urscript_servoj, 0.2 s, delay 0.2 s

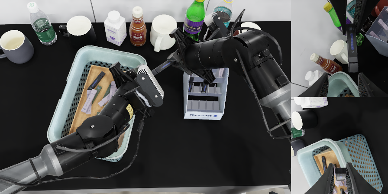R joints 25 88 -94 12 65 67, 346 -95 277, 42 43 -80, -54 -59 -60, 13. L joints -62 86 -69 66 34 -33, 316 -20 262, 80 -42 -43, -60 -52 -60, 36. Camera -5 4 856, 40 -3 -91, -6 -100 1
servoj([0.4441, 1.5382, -1.6346, 0.2140, 1.1363, 1.1655]) # right
rq_move(222) # right
servoj([-1.0798, 1.4942, -1.2022, 1.1461, 0.6003, -0.5721]) # left
rq_move(163) # left

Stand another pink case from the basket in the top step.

servoj([0.4166, 1.4660, -1.3399, -0.2515, 1.0413, 0.9235]) # right
rq_move(236) # right
servoj([-1.2046, 1.2279, -1.1128, 0.6630, 1.0212, -0.6261]) # left
rq_move(161) # left
